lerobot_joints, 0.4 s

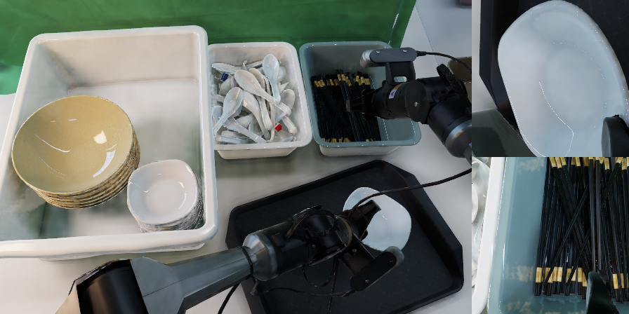R joints 4 105 -83 -1 37 3, 486 -260 174, 58 4 -81, 7 -100 0, 32. L joints -64 122 -97 8 33 80, 251 -200 101, 30 -49 -82, -42 70 -58, 4. Camera 9 17 778, 52 -1 -86, -2 -100 0
{"right_j1.pos": 4.0, "right_j2.pos": 104.9, "right_j3.pos": -83.1, "right_j4.pos": -1.5, "right_j5.pos": 37.3, "right_j6.pos": 2.9, "right_grip.pos": 32, "left_j1.pos": -64.0, "left_j2.pos": 121.6, "left_j3.pos": -96.7, "left_j4.pos": 7.6, "left_j5.pos": 33.3, "left_j6.pos": 80.3, "left_grip.pos": 4}

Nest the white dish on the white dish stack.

{"right_j1.pos": 4.0, "right_j2.pos": 104.9, "right_j3.pos": -83.1, "right_j4.pos": -1.5, "right_j5.pos": 37.3, "right_j6.pos": 2.9, "right_grip.pos": 32, "left_j1.pos": -63.4, "left_j2.pos": 118.6, "left_j3.pos": -95.8, "left_j4.pos": 7.1, "left_j5.pos": 33.6, "left_j6.pos": 81.5, "left_grip.pos": 0}
